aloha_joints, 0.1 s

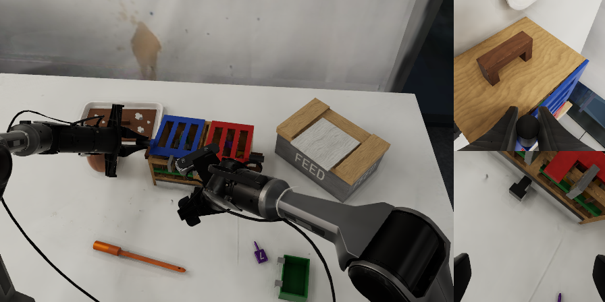R joints 47 96 -66 -20 43 31, 276 -11 141, 42 16 -89, 53 -84 11, 98. L joints 3 110 -61 -83 48 -1, 437 184 118, 49 -67 -56, 71 -7 70, 15. Camera -152 -69 821, 63 5 -77, 8 -100 0
[0.047, 1.918, -1.072, -1.450, 0.831, -0.011, 0.15, 0.819, 1.676, -1.158, -0.347, 0.748, 0.549, 0.98]

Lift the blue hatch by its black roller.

[0.053, 1.942, -1.072, -1.442, 0.835, -0.013, 0.00, 0.750, 1.595, -1.040, -0.185, 0.751, 0.192, 1.00]
